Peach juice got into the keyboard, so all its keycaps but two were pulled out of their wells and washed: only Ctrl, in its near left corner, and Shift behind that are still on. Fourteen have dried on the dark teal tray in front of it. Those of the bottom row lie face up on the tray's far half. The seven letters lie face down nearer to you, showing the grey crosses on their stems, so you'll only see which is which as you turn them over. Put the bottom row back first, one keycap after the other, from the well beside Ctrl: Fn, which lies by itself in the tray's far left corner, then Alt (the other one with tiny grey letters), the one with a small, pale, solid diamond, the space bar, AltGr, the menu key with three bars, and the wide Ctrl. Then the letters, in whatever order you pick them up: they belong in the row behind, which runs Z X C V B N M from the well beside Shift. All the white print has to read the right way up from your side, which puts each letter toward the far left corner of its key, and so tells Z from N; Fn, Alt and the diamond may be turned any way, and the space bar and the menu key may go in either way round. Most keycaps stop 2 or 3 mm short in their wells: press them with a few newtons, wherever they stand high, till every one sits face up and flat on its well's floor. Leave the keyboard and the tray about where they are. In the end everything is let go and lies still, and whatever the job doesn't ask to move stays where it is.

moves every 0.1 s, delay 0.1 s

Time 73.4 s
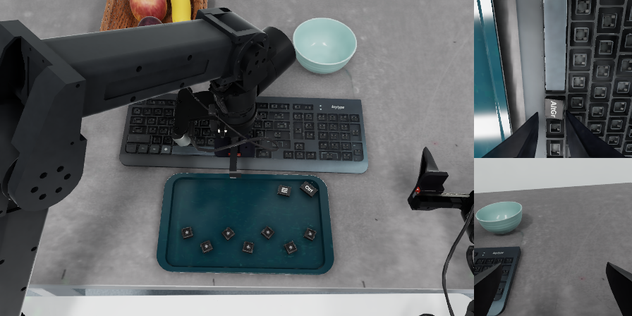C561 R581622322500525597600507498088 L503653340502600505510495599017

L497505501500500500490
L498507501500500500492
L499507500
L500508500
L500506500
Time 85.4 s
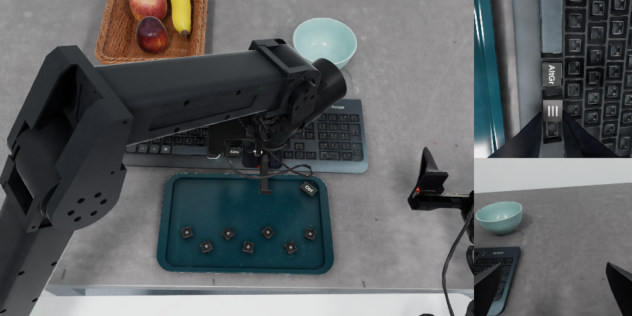C561 R581622322500525597600507498088 L510653341487596525510476597014

L499502499
L499502500
L500502500
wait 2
L498501500
L497501500
L497502500
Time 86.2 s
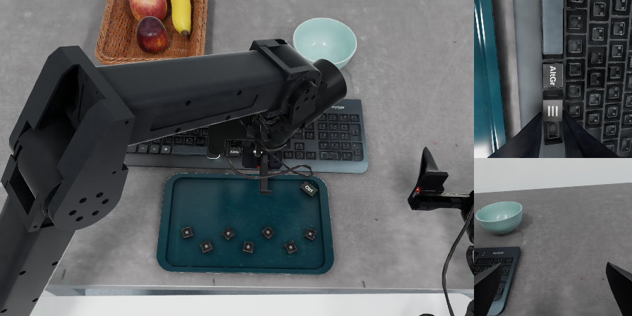C561 R581622322500525597600507498088 L510654341487596525510476597014

L498502500
L499502500
L500502500
hold
hold
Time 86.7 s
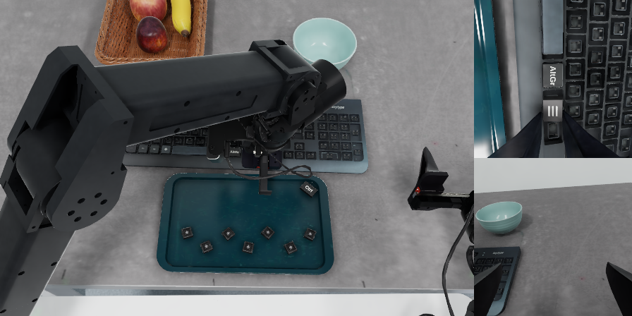C561 R581622322500525597600507498088 L510654341487596525510476597014

hold
L500502499
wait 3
L499499500
L498497501
L497496502
L496494503
L494494505
L495494505
L498494503
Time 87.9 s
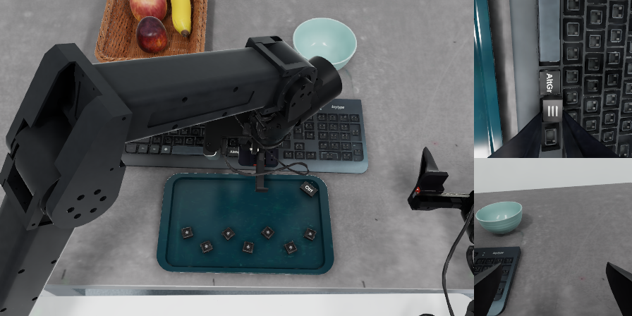C561 R581622322500525597600507498088 L509654342486596524510477597014

L500494501
L500494502
L500494502
L500494501
L500495501
L501496501
L500498500
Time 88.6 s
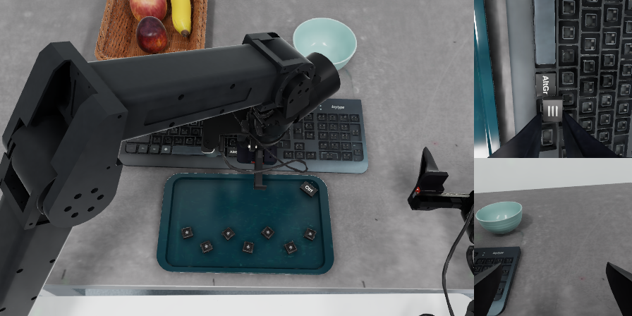C561 R581622322500525597600507498088 L509653342487596524510477597014

hold
hold
hold
L500502500
L500504499
L501505498
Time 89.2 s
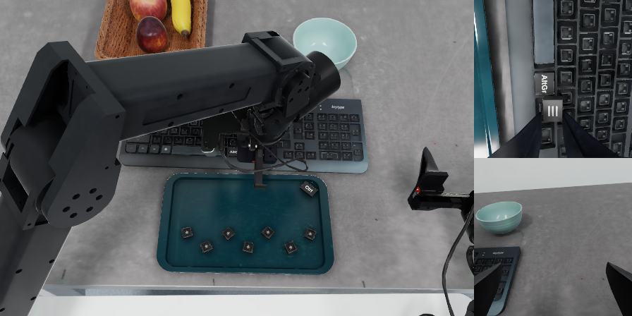C561 R581622322500525597600507498088 L508653342487596525510477597014

L501505498
L502503498
L502503497
L504502497
L507502498
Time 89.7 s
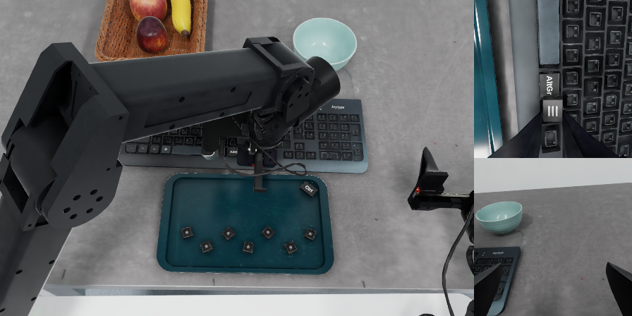C561 R581622322500525597600507498088 L509653341487596525511477597014

L506502498
L502502499
hold
hold
hold
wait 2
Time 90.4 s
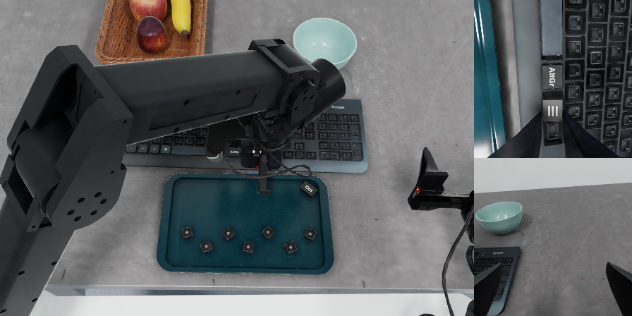C561 R581622322500525597600507498088 L510654341487596525511476597014

hold
hold
L501500500500500500514
L501500500500501500506
hold
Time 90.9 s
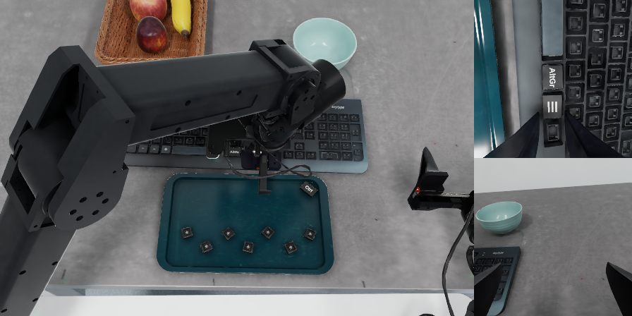C561 R581622322500525597600507498088 L510654341487596525510476597023

hold
hold
hold
hold
L498498500494500496500
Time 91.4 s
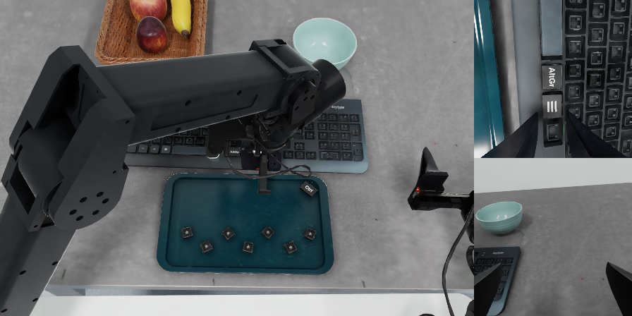C561 R581622322500525597600507498088 L510654341487596525511476597020

L496496500488500492500
L494494501485500489500
L494492501485501488500
L498494498490502492500
L501496497495501497500
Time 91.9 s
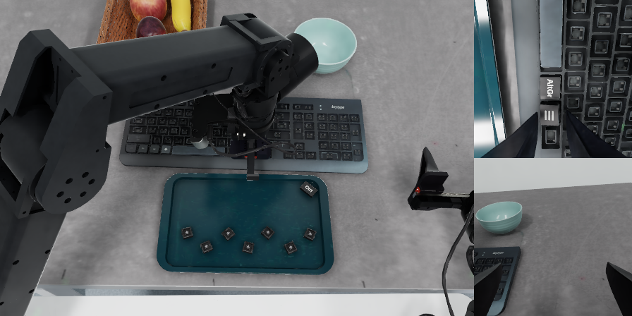C561 R581622322500525597600507498088 L508653341500600506509494599020

L503497497
L502498498
hold
hold
hold
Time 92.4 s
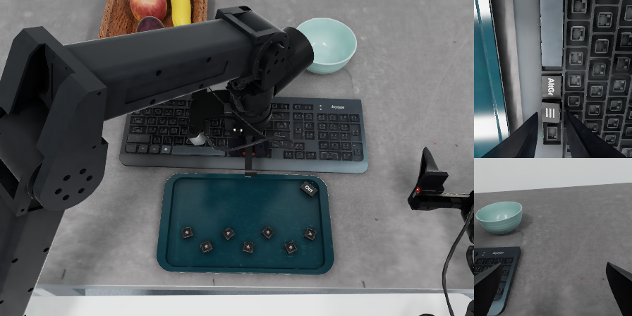C561 R581622322500525597600507498088 L508652340501600505509495599020

L501501500500500500494
L500502500500500500494
L500504500500500500490
L500506501500500500492
L500508501
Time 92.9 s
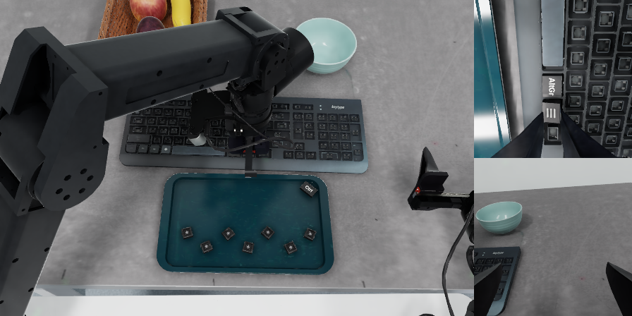C561 R581622322500525597600507498088 L509653340501600505509495599007

L499508500
L500505500
L499503500
L499502500
L499502500
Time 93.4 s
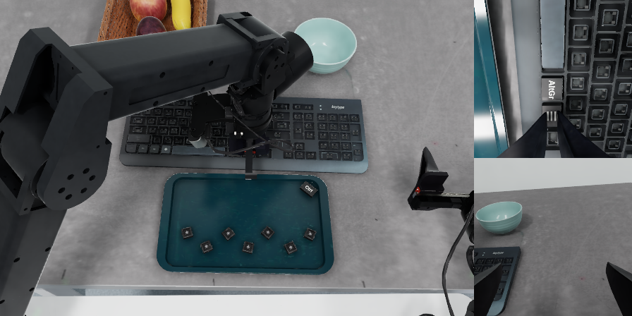C561 R581622322500525597600507498088 L509655340501600505509495599006

L499502500
L499502500
L500502500
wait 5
L501494498500502500517
L502487497500505500517
L510480491499511500510
L519472486499516500500
L526475479499518500500
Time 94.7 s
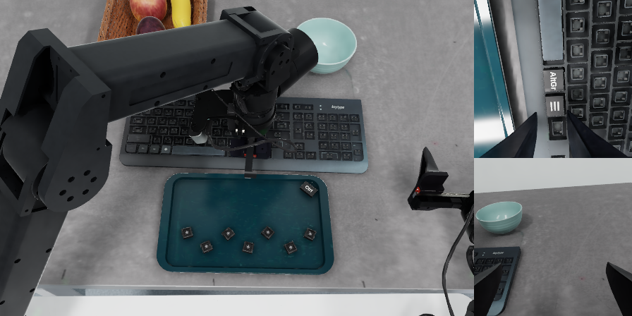C561 R581622322500525597600507498088 L512649338501600504521496598022

L527481476499518501500
L521487482499513501500
L522490482499513500500
L522493482499513500500
L522494482499512500500
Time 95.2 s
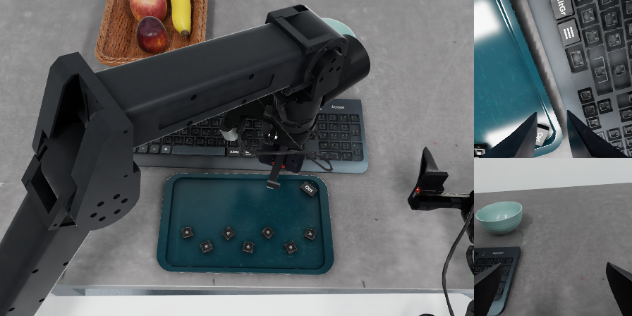C561 R581622322500525597600507498088 L525645328501600502544498590022

L519496485499511500500
L514497489500510500500
L510498492500509500500
L509498494500507500500
L508497494500506500500
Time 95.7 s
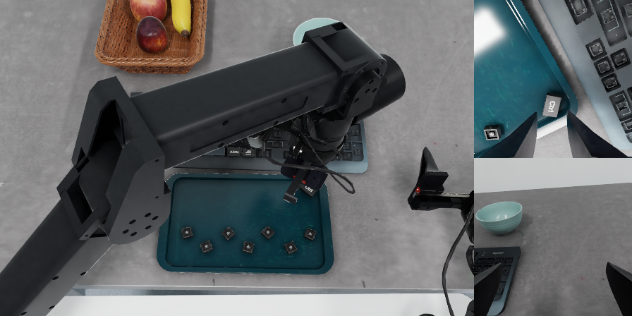C561 R581622322500525597600507498088 L532647323501600500558499582022

L505496496500504500500
L503497497500505500500
L503500498500508500500
L504502498500510499500
L505502498500510499500
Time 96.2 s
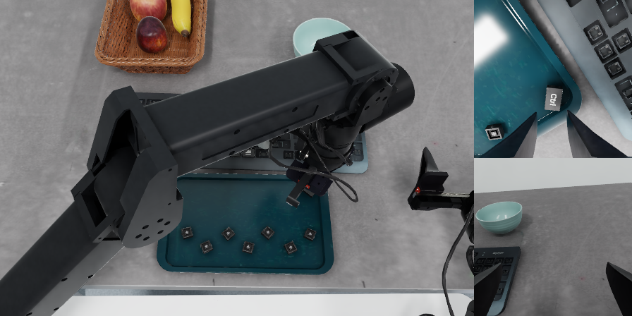C561 R581622322500525597600507498088 L534649321500600499566501575022

L504499499500506499500
L503497500
L502494500
L501494500
L500494500
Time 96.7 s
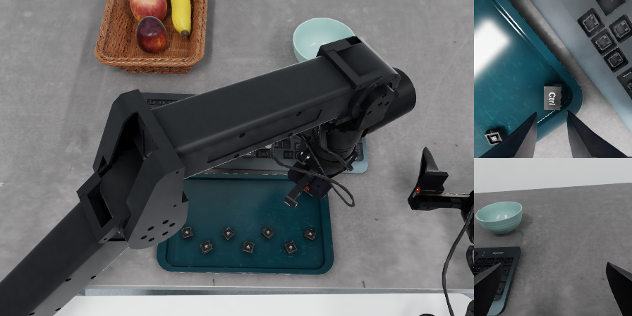C561 R581622322500525597600507498088 L535650320500600499570501572022

L501495500
L501495500
L501495500
L500497500
L500498501
hold
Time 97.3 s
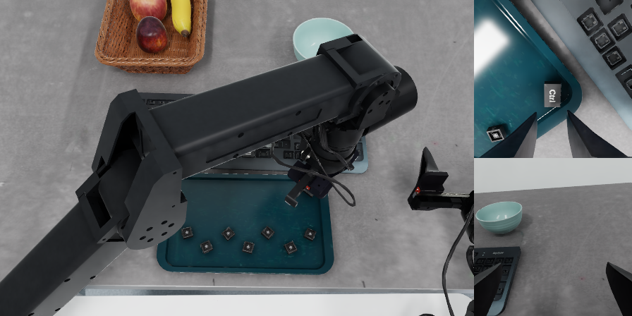C561 R581622322500525597600507498088 L535648320501600499570500571022

hold
hold
L500505500
L500510500500501500500
L500511500
L501509501
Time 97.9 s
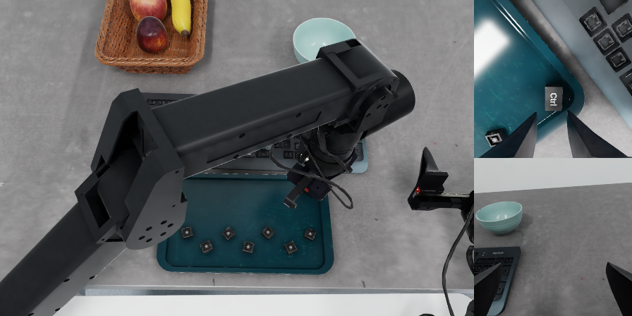C561 R581622322500525597600507498088 L535652320500600499570501571022

L501507501
L501505501500501499500
L500505500
L501506500
L501505500
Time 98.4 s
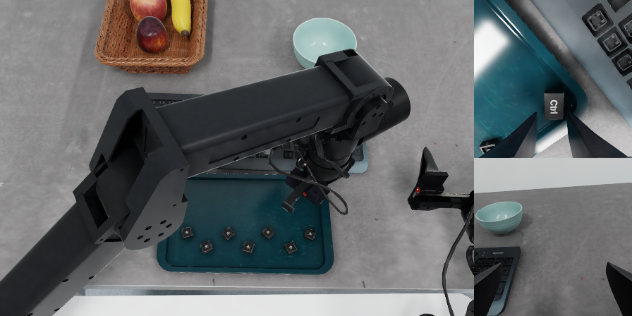C561 R581622322500525597600507498088 L535654320501600499571501570022

L501503501
hold
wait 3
L500501500500500500494
L499501500500500501494
L499501500500500501489
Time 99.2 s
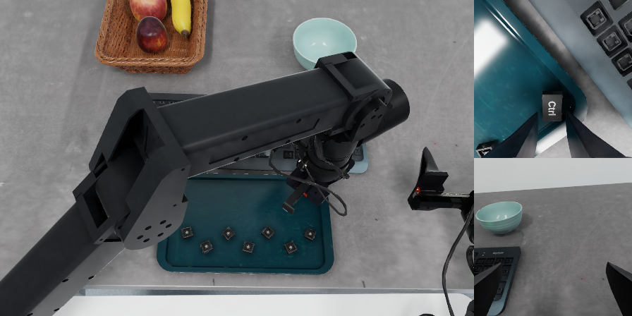C561 R581622322500525597600507498088 L535655320501600499571500570017

L499501500500500501490
L499501500500500500492
L500501500500500500495
L500501500500500500495
L500501500500500500504
